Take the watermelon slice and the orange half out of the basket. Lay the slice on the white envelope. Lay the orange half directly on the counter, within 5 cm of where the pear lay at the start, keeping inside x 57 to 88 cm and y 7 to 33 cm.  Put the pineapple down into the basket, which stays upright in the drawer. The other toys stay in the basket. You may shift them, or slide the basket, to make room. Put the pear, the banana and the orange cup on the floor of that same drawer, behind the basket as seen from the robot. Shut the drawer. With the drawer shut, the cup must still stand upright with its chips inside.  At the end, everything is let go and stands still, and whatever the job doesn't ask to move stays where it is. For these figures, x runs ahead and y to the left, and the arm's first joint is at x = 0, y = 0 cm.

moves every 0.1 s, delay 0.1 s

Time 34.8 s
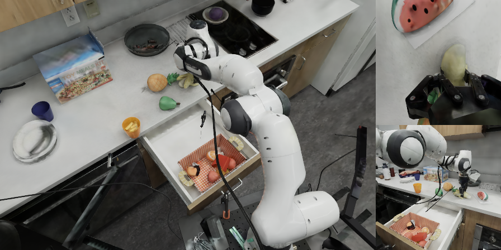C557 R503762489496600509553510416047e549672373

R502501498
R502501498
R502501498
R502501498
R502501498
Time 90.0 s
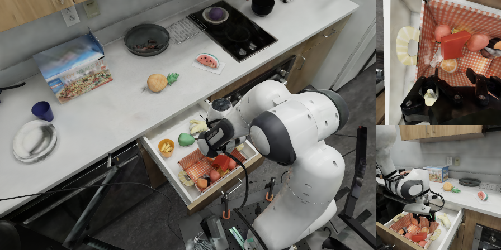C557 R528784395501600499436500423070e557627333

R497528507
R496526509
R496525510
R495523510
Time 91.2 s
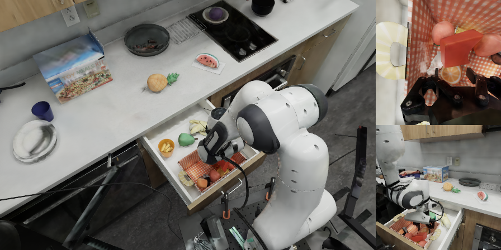C557 R528796394501600499437500423068e552634342

R496510510501500501460
R497509509502500501460
R497509509502500501460
R497509508501500501460
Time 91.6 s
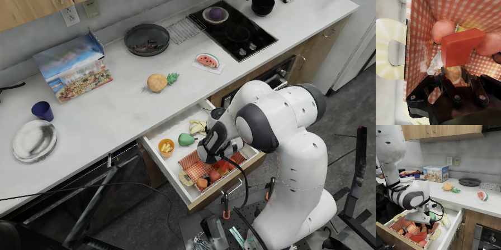C557 R528797395501600499436500423043e552635343

R498507506501500501460
R498505505501500500460
R499505504
R499505504
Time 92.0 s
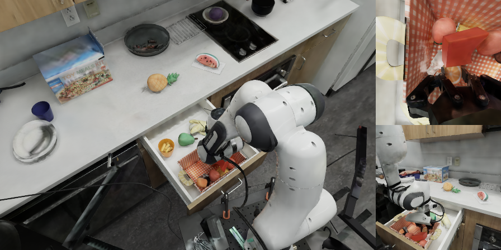C557 R527797396501600500436500423043e552635344

R499505504
R499505504
R499505504
R499505504
R499505503
R499505503
R499505503
R499505503
R499505503
R499505503
R499492503
R499479503
R499465503
R500452501
R501443498
R503439496
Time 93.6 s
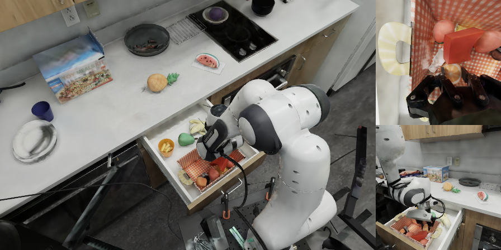C557 R526791398500600501436501423043e554632340

R504438493
R505439490
R504438490499504499490
R501437491499508499490
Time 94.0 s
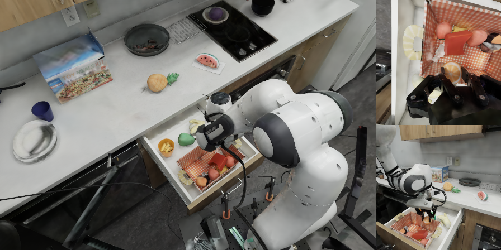C557 R525776400500600501436501423043e559626329

R490442500499515499490
R479447511499520499490
R469461519499521499490
R465474523498520499490
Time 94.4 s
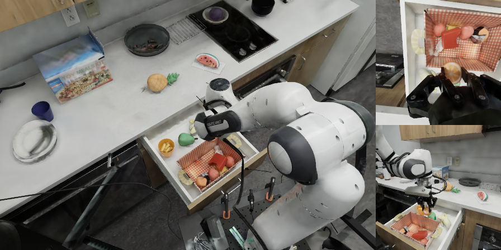C557 R522760403499600502426501433043e563622320

R463484525498519499490
R473494518497514499490
R473498520497513498490
R471499523497514498490
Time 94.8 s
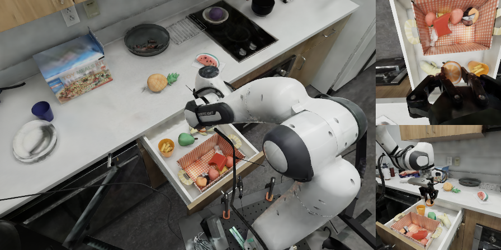C557 R512754411499600502416500446043e561623323

R466497527497515498490
R472497521498512498490
R470498522498512498490
R469497524498514498490
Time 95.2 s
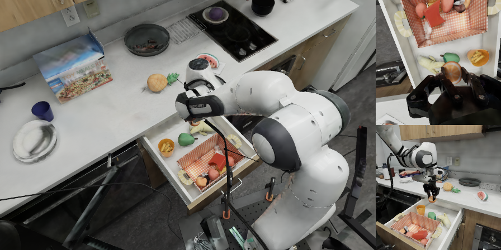C557 R504753418499600502410500457043e556626329

R465496527497515498490
R472497522497512498490
R471497523497512498490
R469498525498513498490
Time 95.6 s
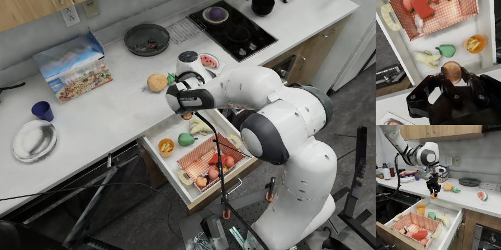C557 R495752426498600502405499468043e552630335

R465496528498515498490
R472497522498512497490
R471499523498514497490
R470501526498516497490
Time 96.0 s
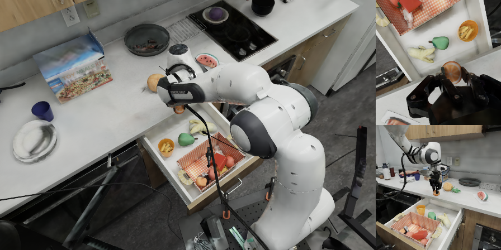C557 R486750433498600502402498480043e547635341

R469502528498517497490e478529526
R476502521498513497490e483524521
R481509517498509497490
R486513514499506497490
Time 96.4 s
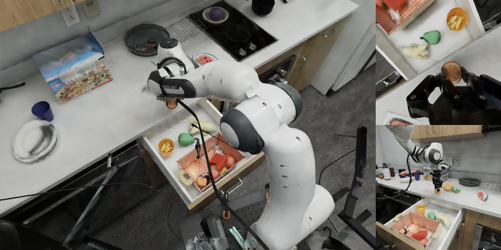C557 R478751440498600501400498494043e542641347

R489515512499505497490
R490514510499504497490
R493510506499503497490
R496508503499502497490
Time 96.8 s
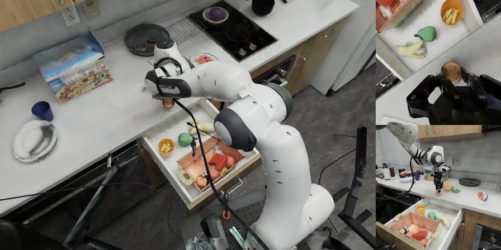C557 R474755444498600501400498498043e539646351

R498507500499501497490
R500507498499501497490
R500508498499501497490
R500508498500501497490
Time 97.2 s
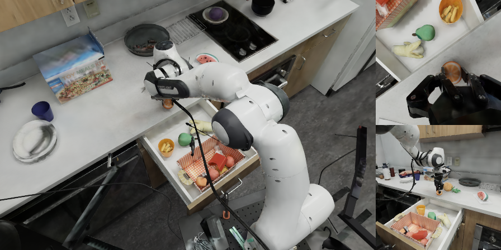C557 R473758445498600500400498498042e538649353

R500508498500501497490
R500506499500501497490
R500504499
R500503499
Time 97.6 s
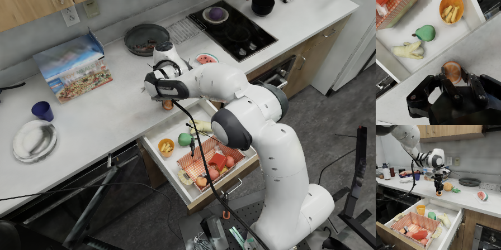C557 R473760445498600500400498498042e538649353

R500503499
R500503498
R500503498
R500502498
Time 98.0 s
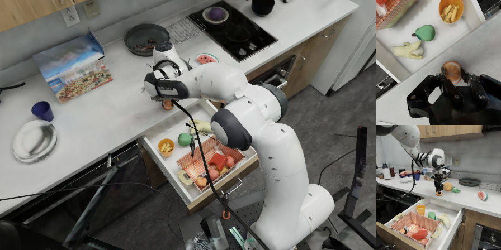C557 R473760445499600500400499499042e538650353

R501502498
R501502498
R502502498
R502502498
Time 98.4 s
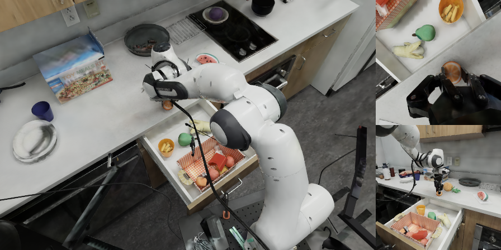C557 R473760445500600500400500499042e537650353

R502502498
R502502498500500500531
R502502498500500500532
R502502498500500500531
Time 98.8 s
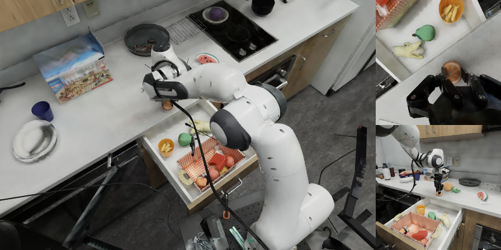C557 R473760445500600500400500499046e537650353

R502501499500500500524
R501496501501500500515
R501493502501500501506
R500492502
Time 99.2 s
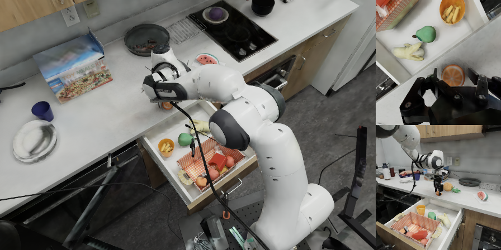C557 R473762444501600499400501499074e537651354

R500492502
R500493501
R500496500
hold
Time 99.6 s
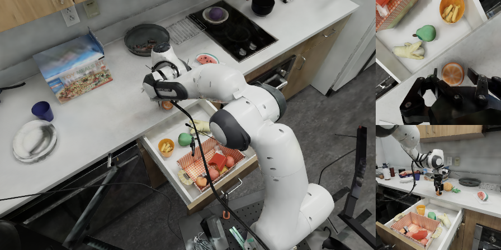C557 R473760445501600500400501499074e537650353

R500501498
R501502498
R501502498
R500502498
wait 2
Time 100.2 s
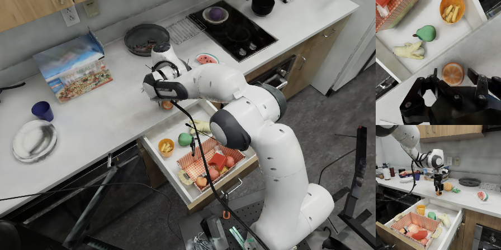C557 R473760444501600500400501499074e537650353

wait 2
R499487500
R500474500
R498464505501505501500
R496460508501511502500
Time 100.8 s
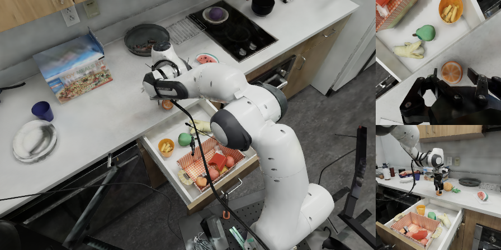C557 R473757445499600501400500499074e538649353

R495466512501516503514
R494474516501520503514
R492483518501523503510
R490488520501525503500
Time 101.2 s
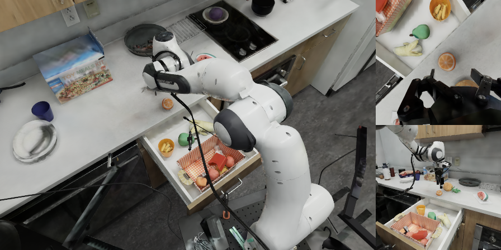C557 R472747449495600504401494513087e539646350

R487489524501526504500
R485490528502526505500
R482491533503526505500
R481493537503527505500
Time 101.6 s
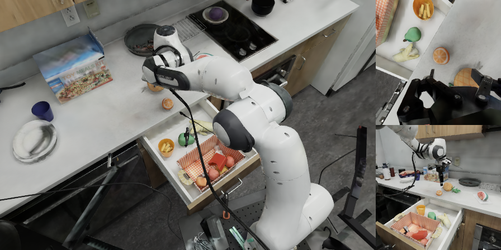C557 R470742454491599508408489537087e539646351

R480495538503526505500
R480497536503523504500
R481499532503519504500
R484501525502513502500
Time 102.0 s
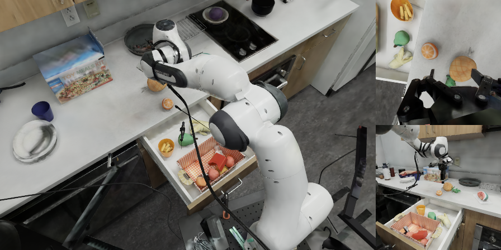C557 R467738462488598513420483557087e537650353

R486502521502511502500
R487502520501511502500
R488501518501510502500
R489501518501510501500
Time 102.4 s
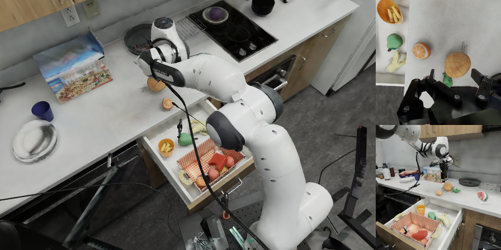C557 R464737466487598516427480565087e535653354

R490502517501509501500
R490502516501509501500
R490503514501508501500
R491504511500506500500
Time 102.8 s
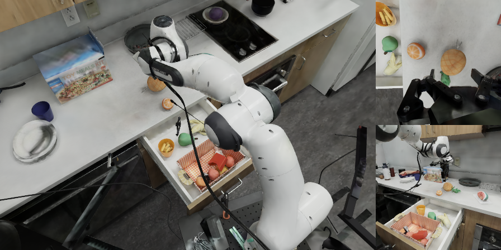C557 R463736469487597519432477570087e534655355

R492504509500505500500
R493505507500503500500
R494505506
R495505506
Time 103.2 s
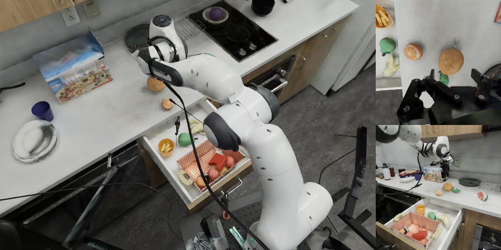C557 R462736470487597520434476571087e533656356

R495505506
R495504505
R496501504
R497498502
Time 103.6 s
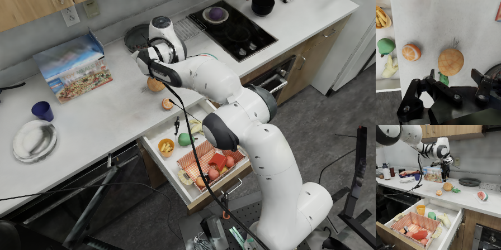C557 R462738471487597520435477572087e533658357

R499496501
R501496500
R502498499
R502500498
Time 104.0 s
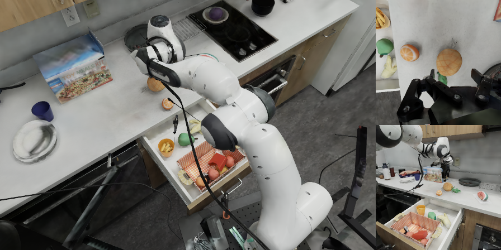C557 R461737472487597520435477573087e532659357

R501501498
R501501498
R501501498
R501501498
R501501498
R501501498
R501501498
R501501498
hold
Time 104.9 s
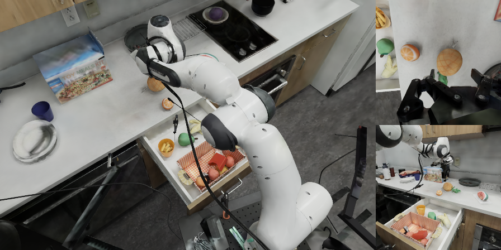C557 R461737472487597520435477573087e532659357

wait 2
R500498500
R500498500
R498507502
R497516505501499500500
R495525507501498500500
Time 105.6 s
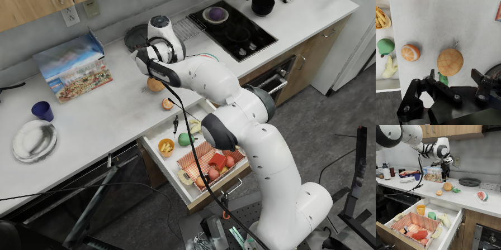C557 R461738472488597519435478573087e532659358

R493532511502497501500
R491533513503497501500
R491532513503496501500
R491528512502496501500
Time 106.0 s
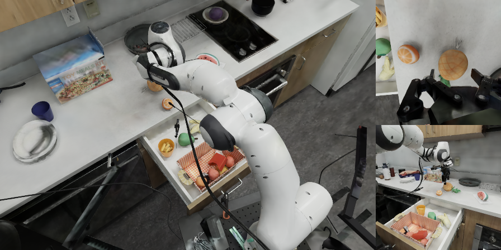C557 R461745473488597519435478573087e531662359

R491525512502497501500
R491521513502497501500
R490518513502497501500
R490516513502497501500
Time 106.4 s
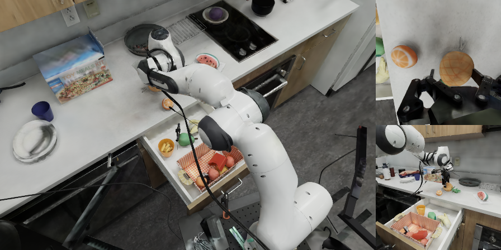C557 R460752473488597520434478572087e530665360

R491513512501497501500
R492513512501497501500
R493515511501498501500
R493517510
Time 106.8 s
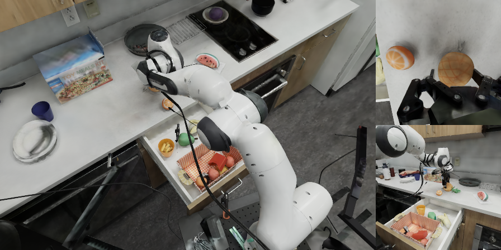C557 R459754474488597520434477572087e529668361

R494519510
R494517510
R493511511501498502500
R493506512502498502500
